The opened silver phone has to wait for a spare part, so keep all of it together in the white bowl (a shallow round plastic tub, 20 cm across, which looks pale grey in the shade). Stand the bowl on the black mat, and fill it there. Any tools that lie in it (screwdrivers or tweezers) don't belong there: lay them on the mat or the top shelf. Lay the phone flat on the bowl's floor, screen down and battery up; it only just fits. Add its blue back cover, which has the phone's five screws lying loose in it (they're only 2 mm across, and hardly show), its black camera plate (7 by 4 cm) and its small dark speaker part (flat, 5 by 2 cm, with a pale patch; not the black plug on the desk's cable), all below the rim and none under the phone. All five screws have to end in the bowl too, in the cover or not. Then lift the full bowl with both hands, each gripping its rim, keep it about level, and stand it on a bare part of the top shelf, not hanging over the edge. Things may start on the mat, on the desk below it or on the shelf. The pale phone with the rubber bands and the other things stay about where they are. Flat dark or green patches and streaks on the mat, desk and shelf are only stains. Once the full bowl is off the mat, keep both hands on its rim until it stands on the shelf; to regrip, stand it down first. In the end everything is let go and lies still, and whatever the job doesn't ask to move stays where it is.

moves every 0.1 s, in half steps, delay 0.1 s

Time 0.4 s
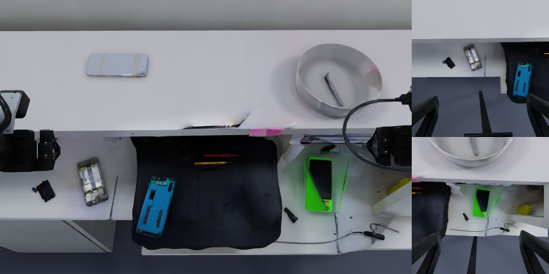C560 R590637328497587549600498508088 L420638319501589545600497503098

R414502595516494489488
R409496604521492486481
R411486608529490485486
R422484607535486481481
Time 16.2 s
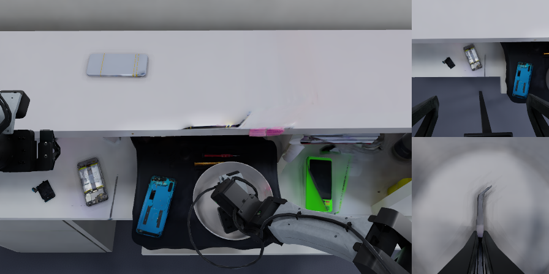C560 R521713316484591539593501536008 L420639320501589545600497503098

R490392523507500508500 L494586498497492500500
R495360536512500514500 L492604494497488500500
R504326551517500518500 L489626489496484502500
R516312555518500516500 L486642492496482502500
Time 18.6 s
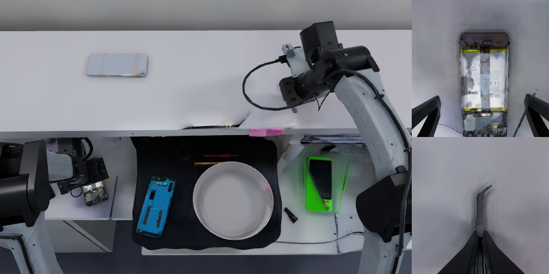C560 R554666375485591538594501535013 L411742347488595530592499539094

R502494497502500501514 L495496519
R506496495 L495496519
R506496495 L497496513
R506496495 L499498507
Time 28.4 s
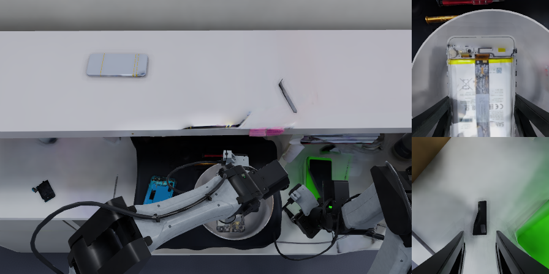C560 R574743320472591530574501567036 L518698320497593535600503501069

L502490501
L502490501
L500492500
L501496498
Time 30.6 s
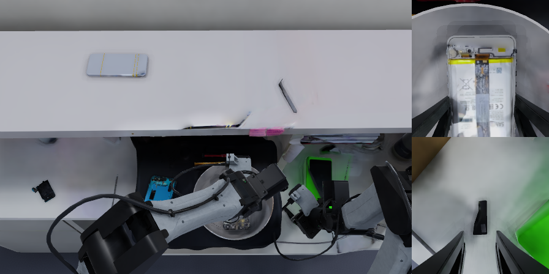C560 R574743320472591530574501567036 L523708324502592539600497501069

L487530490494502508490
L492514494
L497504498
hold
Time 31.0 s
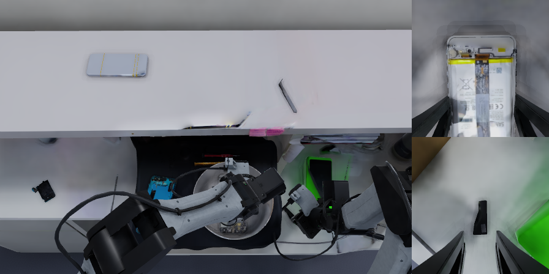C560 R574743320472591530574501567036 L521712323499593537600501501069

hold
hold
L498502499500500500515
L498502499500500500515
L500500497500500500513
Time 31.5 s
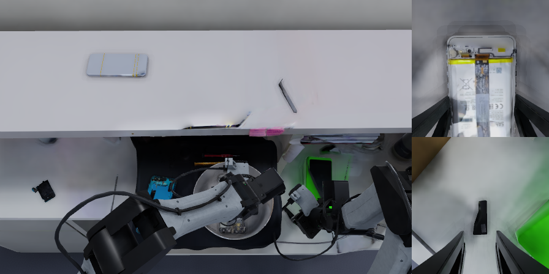C560 R574743320472591530574501567036 L521712323499593537600501501076

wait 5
L512456507503500492500
L523414513507500488500
L525384514507500488500
L531358519511498483500
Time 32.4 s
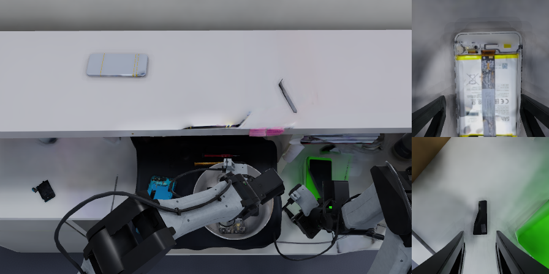C560 R574743320472591530574501567036 L519711322496594535600504501082

L501358511511502483500
L466370501508506486500
L410410489505510491505
L368450478500516497505
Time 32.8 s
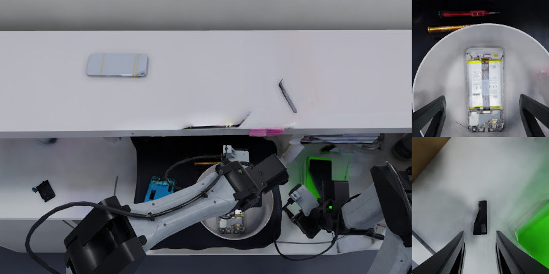C560 R574743320472591530574501567036 L517693322500592538600500500083

L346486469494520501506
L349496466494526501500
L356504464494530501500
L365508466493532499500
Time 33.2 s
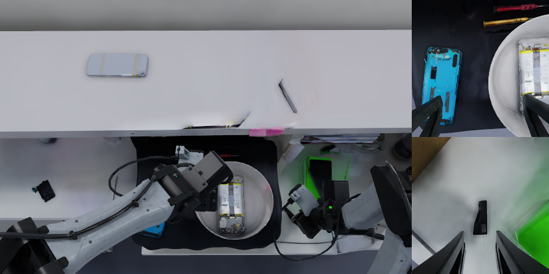C560 R574743320472591530574501567036 L489691318501593537600501495090

L398532469493530499500
L430552473494528498500
L466560479494522498500
L483554482494516498500
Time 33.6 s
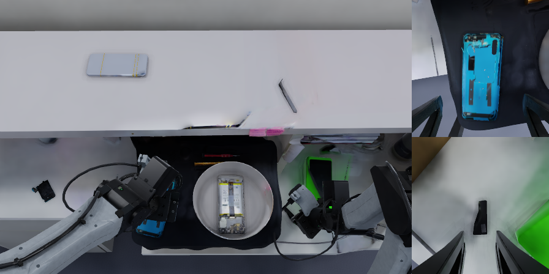C560 R574743320472591530574501567036 L470697314503594535599502486090

L502534491498512496500
L505526494498508496500
L505516496497506498500
L504510495495504496500
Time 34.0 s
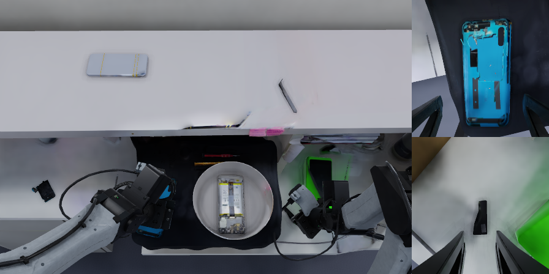C560 R574743320472591530574501567036 L468703313504594535598502481090

L505506496
L507504498
L507502498
L507502498
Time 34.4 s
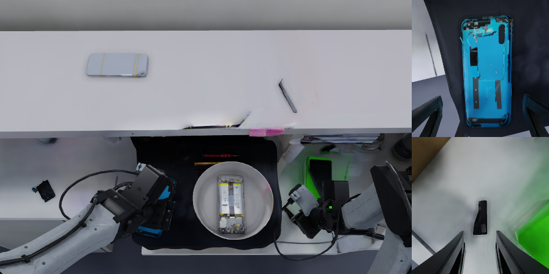C560 R574743320472591530574501567036 L468704313505594534598502480090

L506502499
L504502501
hold
hold
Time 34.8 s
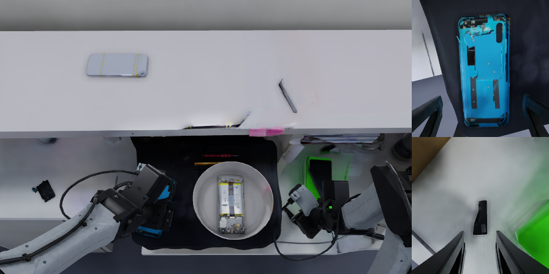C560 R574743320472591530574501567036 L468704313506594532598501479090

hold
hold
L506518515
L512538527502498501500
L511552529
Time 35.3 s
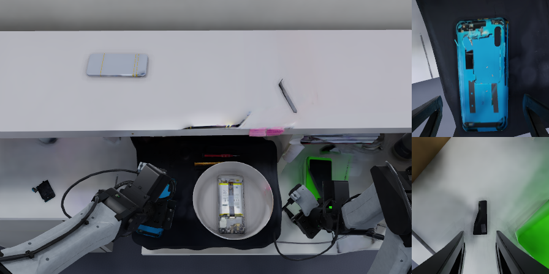C560 R574743320472591530574501567036 L470706314507594533598500479090

L507552523
L504540518
L503530512
L501516508
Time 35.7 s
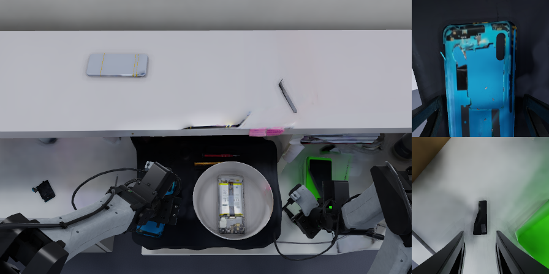C560 R574743320472591530574501567036 L472714319507594533598500480090

L497512500
L497512500
L497510500
L497510500498500503460
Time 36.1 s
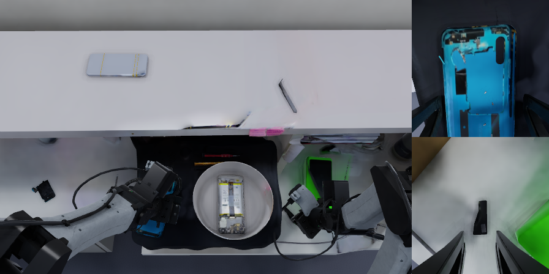C560 R574743320472591530574501567036 L472714319507594534598500480090

L497510500498500503460
L498510496496500502460
L498510496496500502460
L498510496496500502460
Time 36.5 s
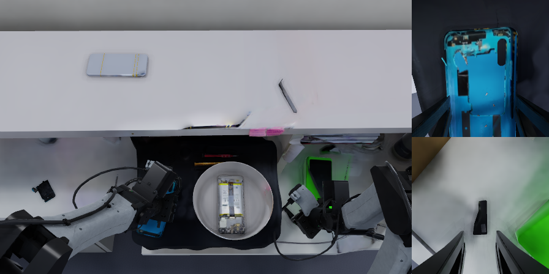C560 R574743320472591530574501567036 L472715320507594534598500480070

L498508496
L498508496
L498508496
L498508496
L498508496
L498508496
L498508496
L498508496
L498508496
L507480511501500498490
L516452525506500495490
L509454515501500498490
L502460501500500500490
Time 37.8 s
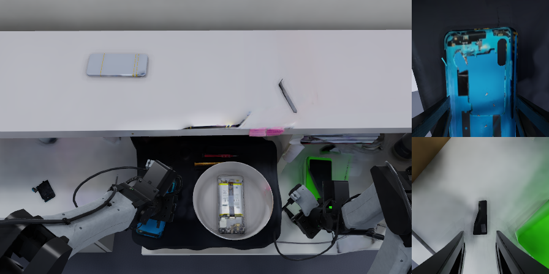C560 R574743320472591530574501567036 L471714319506595532598501480070

L502450501
L507432511508500496490
L512436520511500493490
L518446526513500493490
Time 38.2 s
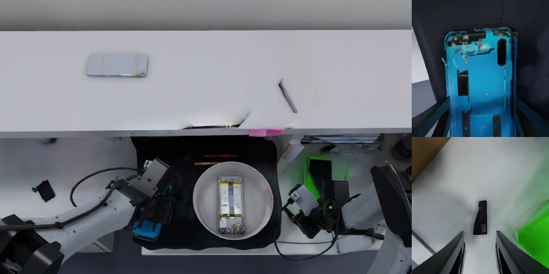C560 R574743320472591530574501567036 L470711317503596527598503480070

L514460521511500493490
L512466517509500495490
L512466520509500495490
L511466519509500495490
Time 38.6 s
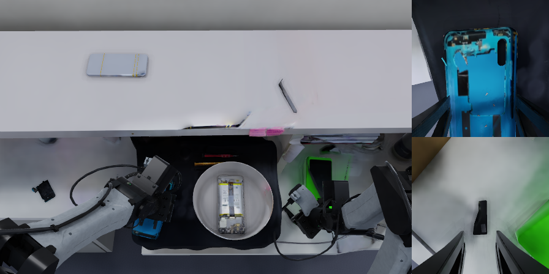C560 R574743320472591530574501567036 L470709317503596529598502480070

L511472516509500495490
L505482509505500496490
L502494504
hold
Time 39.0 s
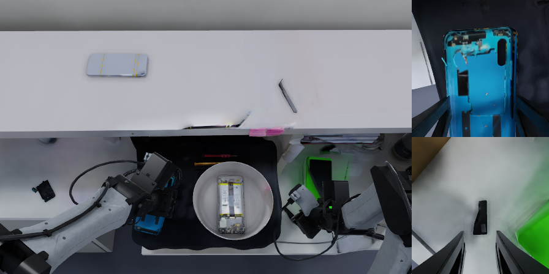C560 R574743320472591530574501567036 L472705320506595532598501480070

hold
hold
L507480501500498500490
L516462502
L548442510504494498490
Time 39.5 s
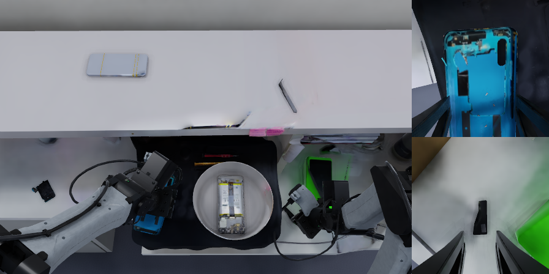C560 R574743320472591530574501567036 L471704319505595531598501480070

L576432513505488496490
L610434512505484496490
L624448513503476500490
L632486506503472502490
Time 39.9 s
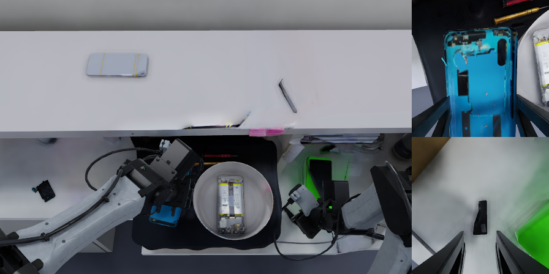C560 R574743320472591530574501567036 L485690321507594532598499481070

L634510503503468502490
L615534498503468502490
L595544498503470502490
L568546497504474505490
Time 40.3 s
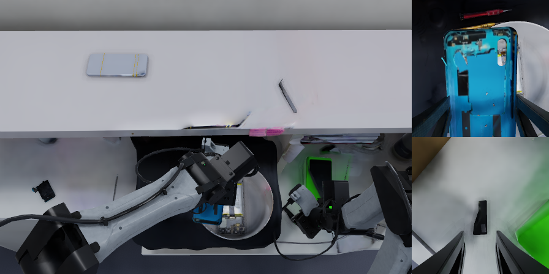C560 R574743320472591530574501567036 L508689321505594533599498490070

L552542498504480505490
L537536498504484505490
L525532497504488505490
L512528497502490507490
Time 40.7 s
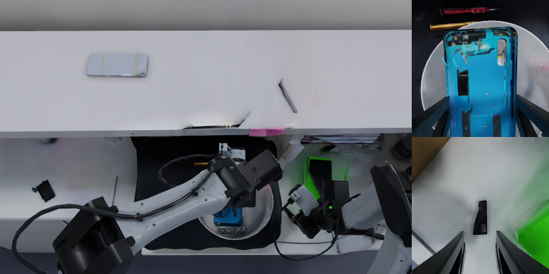C560 R574743320472591530574501567036 L517693321503594534600498497070

L505526496502494507490
L501524496502494507490
L501524496501496508490
L501524496501498508490
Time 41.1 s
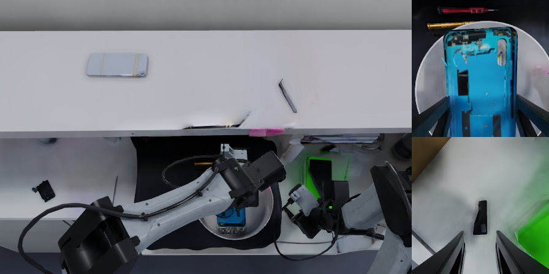C560 R574743320472591530574501567036 L518693321503594534600497500070

L501524496501498508490
L499520494501498506490
L498512499
L497506500
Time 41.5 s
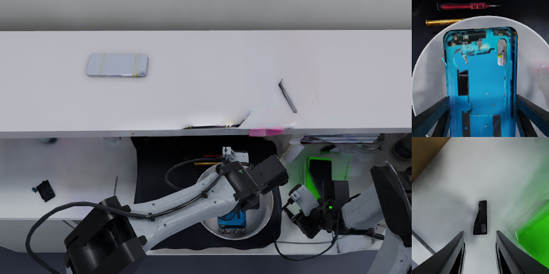C560 R574743320472591530574501567036 L519695321500594534600500501070

L497506500
L498506499
L498506499
L498504499
L498504499
L497504498
L497504498
L497504498
L497504498
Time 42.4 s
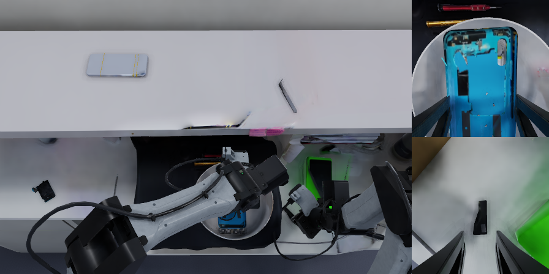C560 R574743320472591530574501567036 L519695321500594535600500501070

L497504498
L497504498
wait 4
L502516497
L504534495
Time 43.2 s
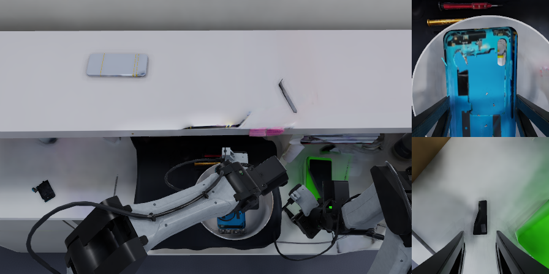C560 R574743320472591530574501567036 L519696321499594535600500501070

L502548494
L501556493
L502556497
L507554501
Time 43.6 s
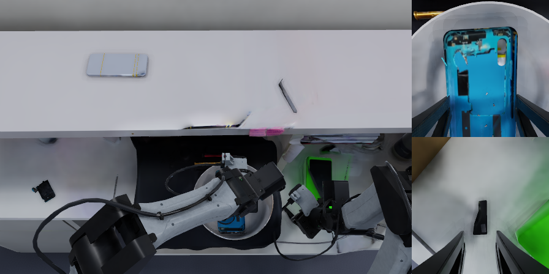C560 R574743320472591530574501567036 L519704321500594535600500501070

L510542503
L510532503
L509516502
L507504501
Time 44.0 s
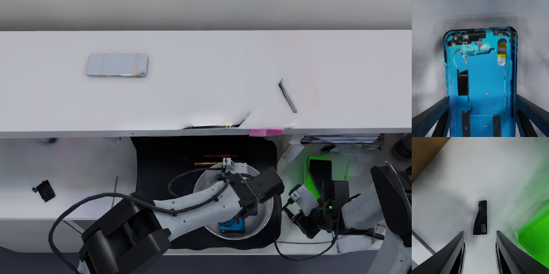C560 R574743320472591530574501567036 L520711321499594535600501501070

L507500501
L507500501
L507500501
L507500501
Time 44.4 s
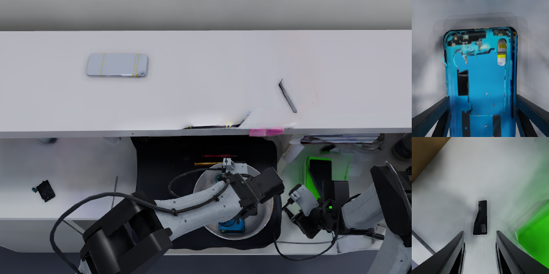C560 R574743320472591530574501567036 L520711321499594535600501501070

L506498502
L506498502
L507498501
L506498502
L504498501
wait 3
R495518506 L502498501500500500515
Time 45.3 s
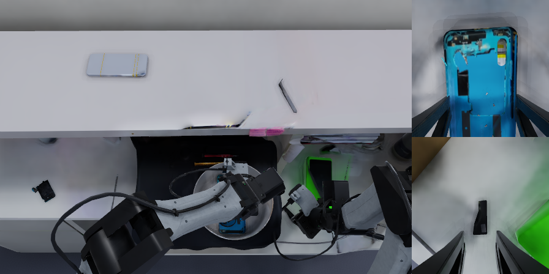C560 R574743320472591530574501567036 L521711321499594535600501501070

R492536514 L502498501500500500515
R495544509 L500498500500500500512
R494538511 L502494501
R496524512 L500492503
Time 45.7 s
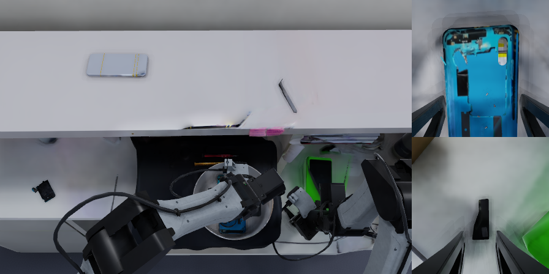C560 R574749320472591529575501567036 L521712321499594534600501501083

R494518511 L500492503
R496514512 L502494501
R497518508 L502494501
R496518502 L499494502
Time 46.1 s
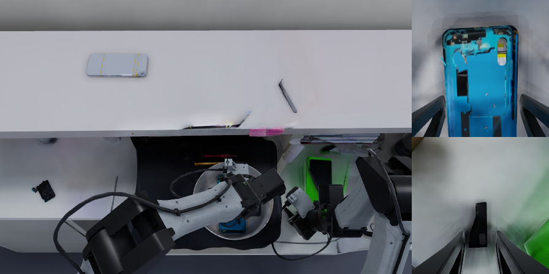C560 R574751322472591532575500567036 L521712321499594534600501501083

R498518496 L499496502
R499518494 L499496502
R501518493495500496500 L500496500
R501518493495500496500 L500496500
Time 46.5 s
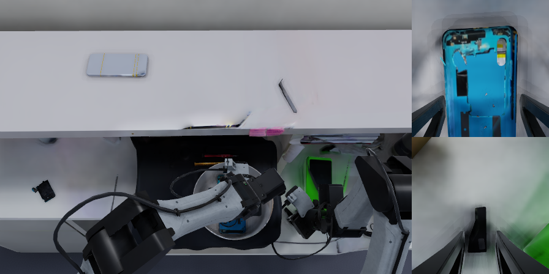C560 R573751322470590533574500567036 L521712321499594535600501501083

R502518491494500498500 L499496502
R502518491494500495495 L499496502
R502518491494500495495
R503518490494500495492
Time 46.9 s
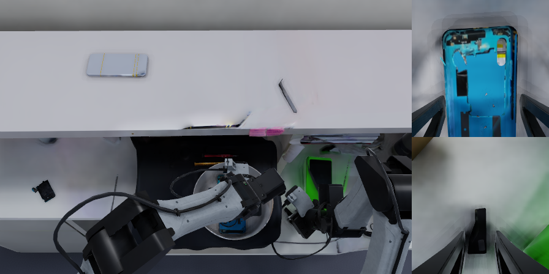C560 R573751323470589533574500567034 L521712321499594535600501501083

R503518490494500495492
R503518490494500495492
R504518488492502494492
R504518488492502494492
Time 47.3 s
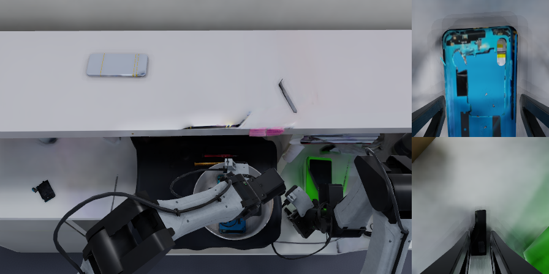C560 R572751323469589534574500567022 L521712321499594535600501501083

R507518488492502494492
R507518488492500494492
R507518488492500494493
R506518489492500494495
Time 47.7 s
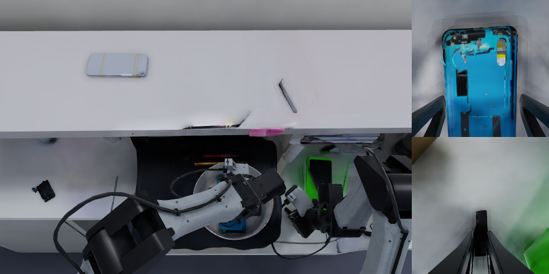C560 R572751323469589534574500567017 L521712321499594535600501501083

R506516489494502495495
R507516491495502494506
R507518488492502494500
R507518488492500494500
